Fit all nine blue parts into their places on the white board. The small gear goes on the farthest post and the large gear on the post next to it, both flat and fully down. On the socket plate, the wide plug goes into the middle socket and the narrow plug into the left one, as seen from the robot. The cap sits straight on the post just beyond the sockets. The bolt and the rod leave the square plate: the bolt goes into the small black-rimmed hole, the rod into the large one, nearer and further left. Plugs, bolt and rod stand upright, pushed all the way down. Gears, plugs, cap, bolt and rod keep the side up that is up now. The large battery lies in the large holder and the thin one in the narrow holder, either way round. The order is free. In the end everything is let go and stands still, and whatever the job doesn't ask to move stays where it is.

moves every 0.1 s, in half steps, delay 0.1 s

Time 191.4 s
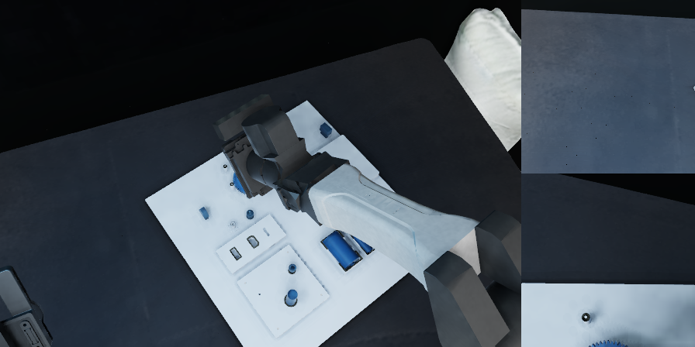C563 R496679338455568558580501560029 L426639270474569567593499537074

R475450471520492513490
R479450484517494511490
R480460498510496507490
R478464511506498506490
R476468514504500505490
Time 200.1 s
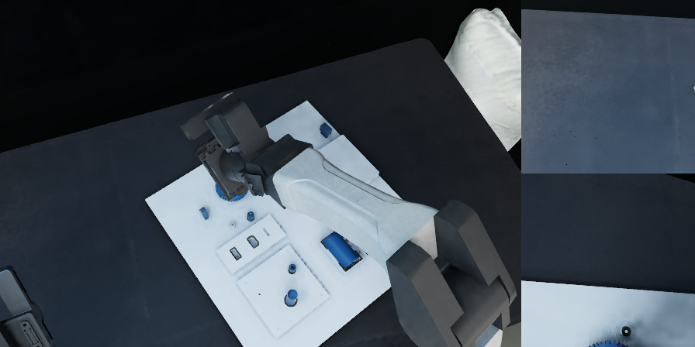C563 R488681338460579547576501564029 L426639270474569567593499537074

R500496504
R500496504
R500496504
R500496504
R501496503
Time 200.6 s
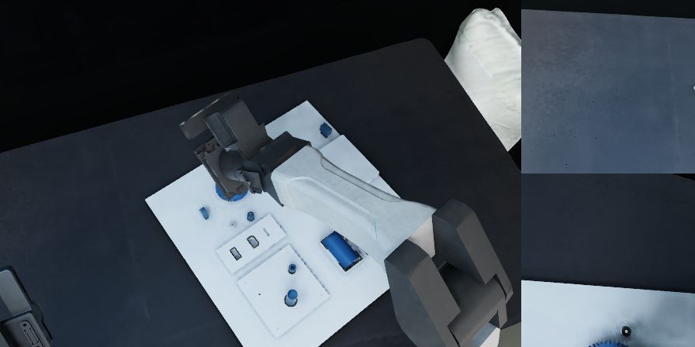C563 R488681338461580546577501564029 L426639270474569567593499537074

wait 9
R497500501
R496504498
R496508498
R496510498
R496512498
R496516498
R496516498
R496516498
R497514496
R497512496
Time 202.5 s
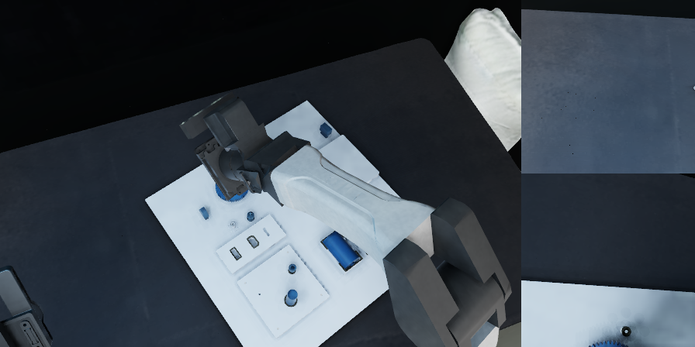C563 R488682338461580546577501564029 L426639270474569567593499537074

R497510496
R497506496
R497504496
R499504497
hold
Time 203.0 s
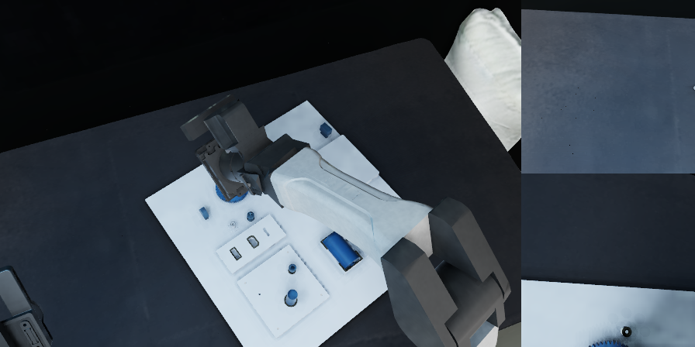C563 R488683338461579546577501564029 L426639270474569567593499537074

hold
hold
R501500498501500498520
R500500500501500498520
R502500501500500500519
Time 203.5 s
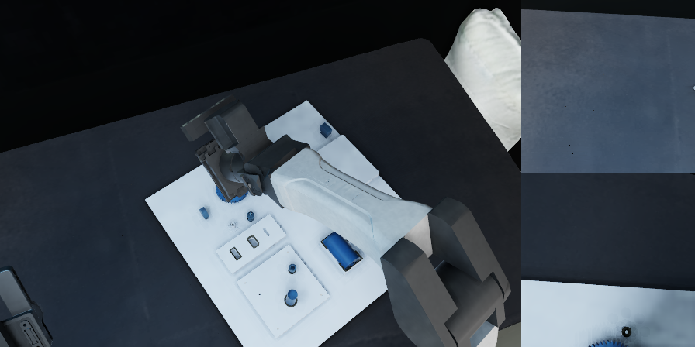C563 R489684338461580546577501564048 L426639270474569567593499537074

hold
R497496501
R497496501
R497496501
R497496501
R497496501
R497496501
R497496501
R499496502
R499496502
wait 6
R502478496
R506458494
R528440499500504500500
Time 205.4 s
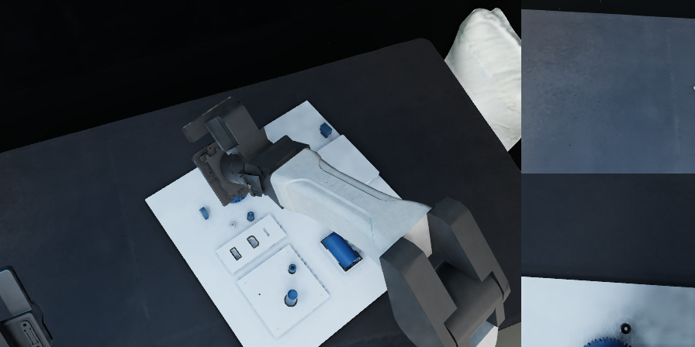C563 R490684336463582544577501563048 L426639270474569567593499537074

R545418509504508502500
R563418523507514504500
R577424535510520507500
R584444530507520504500
R585468516500518500492
